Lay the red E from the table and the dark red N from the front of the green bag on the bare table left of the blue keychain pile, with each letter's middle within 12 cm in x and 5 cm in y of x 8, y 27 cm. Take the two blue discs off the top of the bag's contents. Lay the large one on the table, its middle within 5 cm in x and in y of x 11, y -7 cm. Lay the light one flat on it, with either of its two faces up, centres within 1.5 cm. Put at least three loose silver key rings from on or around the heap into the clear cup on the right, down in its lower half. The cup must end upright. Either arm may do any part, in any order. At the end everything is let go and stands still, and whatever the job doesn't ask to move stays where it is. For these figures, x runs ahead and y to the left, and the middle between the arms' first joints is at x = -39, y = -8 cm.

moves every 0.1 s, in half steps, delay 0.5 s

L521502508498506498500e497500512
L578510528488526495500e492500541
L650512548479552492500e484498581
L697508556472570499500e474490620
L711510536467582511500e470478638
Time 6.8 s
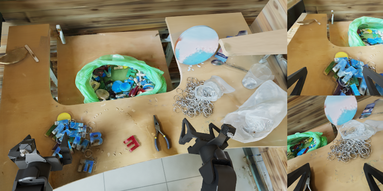C563 R558651304491536593595531498099e566666189 L443654292491538592599499510099e445664177

L699520504466586521500e472466640
L657528480466578533500e473458630
L610534469470566539500e476454614
L567528473480552536500e481458590
L528522485487530525500e486470555
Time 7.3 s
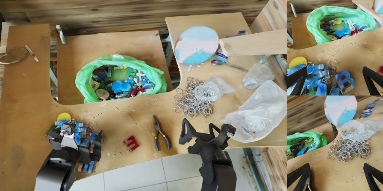C563 R558651304491536593595531498099e566666189 L482656299535556576593492463099e442662194

L502516496495510512500e492486521
L494512501497502506500
L494508501
L496506502
L496506502
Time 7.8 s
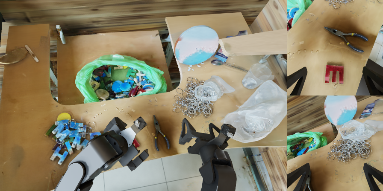C563 R558651304491536593595531498099e566666189 L510661292548579537562499422099e438655218

L496504502
L496502502
L496500502
hold
hold
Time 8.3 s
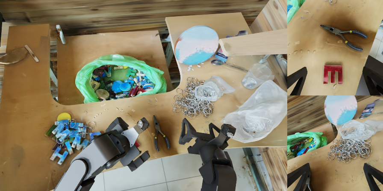C563 R558651304491536593595531498099e566666189 L510662292548580536561499421099e437653220

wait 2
L494512499500500500495
L490522497500502500495
L487532493498500500490
L489538489498500500490e473496489
L495536487498502500490e475494493
L495536487496502502490
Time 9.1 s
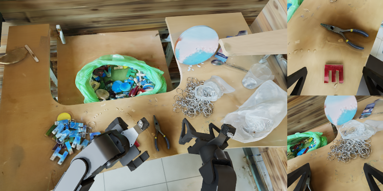C563 R558651304491536593595531498099e566666189 L509663292547581536561500421097e436653220

L503522494496498500490
L505518492498500500490
L507514493498500498490
L503512492498500500491
L503510492498500500490
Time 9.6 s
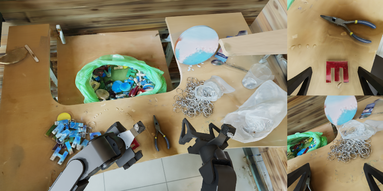C563 R558651304491536593595531498099e566666189 L506669292546581536560501420077e432652220

L503508492498500500490
L503508492498500500490
L505508492498500498490
L505508492498500500490
L503508494498500500490
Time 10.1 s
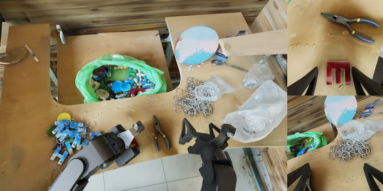C563 R558651304491536593595531498099e566666189 L506670292547581536560501420056e431652220

L503506494498500500490
L501506494498498500495
L501506494498498500495
L501494494498500500495e491494505
L500482496498500500505e489490511
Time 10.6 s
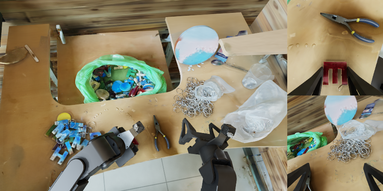C563 R558651304491536593595531498099e566666189 L507670292547581536560501420041e431652219

L502458496
L498438504
L499434510506502501500
L502430516510502497500
L503450514508502497500e481474530
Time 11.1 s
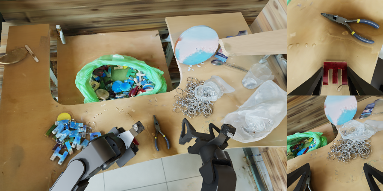C563 R558651304491536593595531498099e566666189 L507670291547581535561499421041e431652220

L503464512506500497500e481478524
L495474512508502501500
L501476508506502499500
L501476506
L501476508
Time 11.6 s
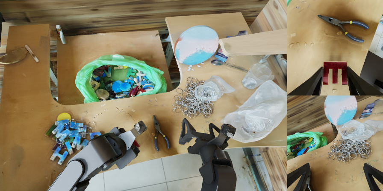C563 R558651304491536593595531498099e566666189 L507663289547582532561497421041e431650222

L501480508
L499488506
L500496500
hold
hold
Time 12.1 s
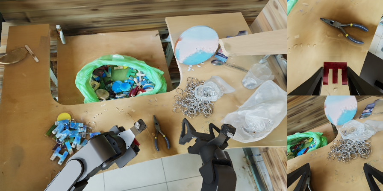C563 R558651304491536593595531498099e566666189 L507661290546582534561499420041e429649223

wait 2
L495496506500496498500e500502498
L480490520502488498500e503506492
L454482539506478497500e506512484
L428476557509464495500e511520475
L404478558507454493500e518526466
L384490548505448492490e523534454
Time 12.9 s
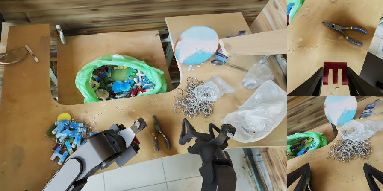C563 R558651304491536593595531498099e566666189 L507660291546581535561500421041e429648224

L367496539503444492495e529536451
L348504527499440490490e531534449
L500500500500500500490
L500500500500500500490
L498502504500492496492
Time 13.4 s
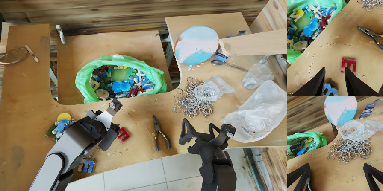C563 R558651304491536593595531498099e566666189 L484653306532577556583505444030e429650220

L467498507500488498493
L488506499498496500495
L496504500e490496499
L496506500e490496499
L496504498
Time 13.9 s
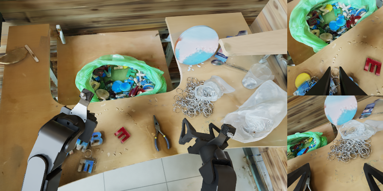C563 R558651304491536593595531498099e566666189 L471651309523575562592503461010e433654216

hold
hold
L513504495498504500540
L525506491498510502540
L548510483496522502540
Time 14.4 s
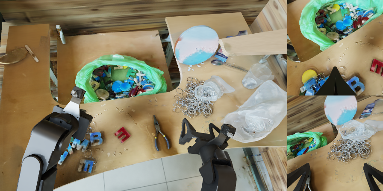C563 R558651304491536593595531498099e566666189 L468651309522575562593503463000e432654215

L565512476492528501529e484488514
L569514477492528501516e482482520
L563514478493530505505
L534512485494518503500
L533518487494514501500
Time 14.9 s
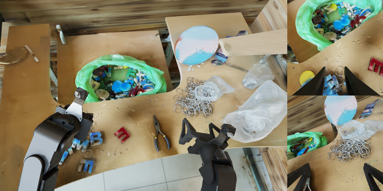C563 R558651304491536593595531498099e566666189 L473652308526576559590503456046e432654216

L541526488494516501500e484484518
L539526488494514501500e478478522
L517530492495510508500
L506530497494506503500
L510530497494504501500
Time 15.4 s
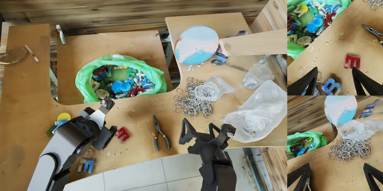C563 R558651304491536593595531498099e566666189 L487654302537579549578502438061e431651219

L512524497496504502500
L510522497e483486512
L506520499e476482514
L496518500497504506500
L498518502
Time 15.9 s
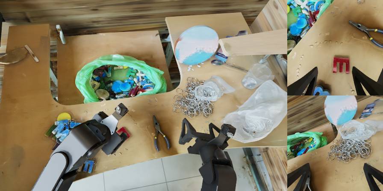C563 R558651304491536593595531498099e566666189 L495659300541581543572500430061e429649222

L500518502496500500500
L502518498
L500516498e489490507
L502514498e489490507
L492510501
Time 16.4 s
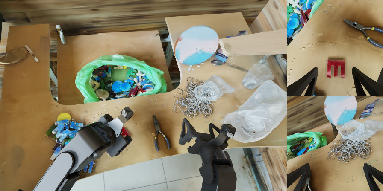C563 R558651304491536593595531498099e566666189 L498661299542581541569500428061e427647224

L489506505
L489506505
L489506505
L492504503
L496502502
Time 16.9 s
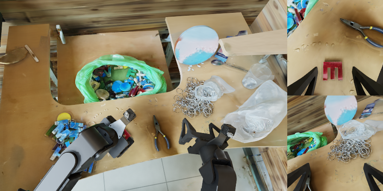C563 R558651304491536593595531498099e566666189 L500663298543581540568499427061e426647224

hold
hold
hold
L500516500500494500500
L500530500502486502500
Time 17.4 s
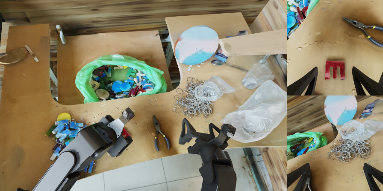C563 R558651304491536593595531498099e566666189 L499664298542581540569499428061e426646224

L503540494500490502500
L512544481
L508542483
L507532487
L508524485
L508520485
L510518485498500502495
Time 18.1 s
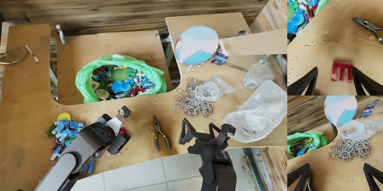C563 R558651304491536593595531498099e566666189 L497667301539581545574501433061e426647223

L509516487498500502495
L510516485496502500490e498502496
L510516485496502500490e500502496
L510514485496502500490
L507512489498500500490
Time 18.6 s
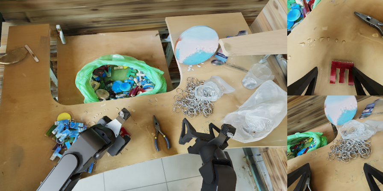C563 R558651304491536593595531498099e566666189 L497669301538581545575502434060e426648222

L505512488498500502490
L507512489496500502490
L505512488496500502490
L501514492498500502490
L499514492498500500490
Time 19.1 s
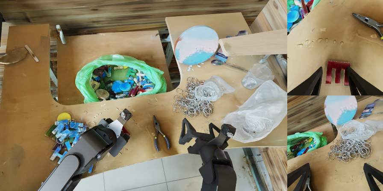C563 R558651304491536593595531498099e566666189 L498669301539580545575501433039e426648223

L499512492498500502490
L499512494498500502491
L501512494498500502492
L501512494496500502495
L498512496496500502495
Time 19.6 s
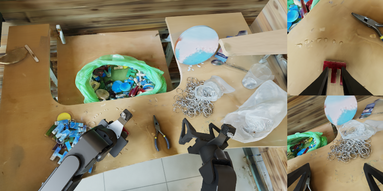C563 R558651304491536593595531498099e566666189 L498669300540580545574501433019e426648222

L498512496
L498512496
L498512496
L498512496
L498500496
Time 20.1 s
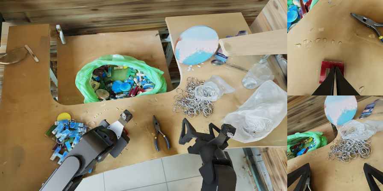C563 R558651304491536593595531498099e566666189 L498669300540580545574501433000e426648222

L498488496
L498464498
L502440502
L505430511506500497500
L506430517511500495500e485474531
L506436521513502495500e483474528
L504450517514506499500
